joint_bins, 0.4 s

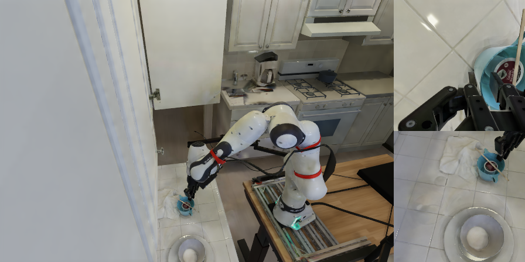R joints -9 15 -16 -133 34 148 -3, 494 -201 72, 16 17 -97, 74 62 24, 24. Camera 656 510 1082, -21 -77 -60, -96 26 0

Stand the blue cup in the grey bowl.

129 129 128 128 128 130 129 70
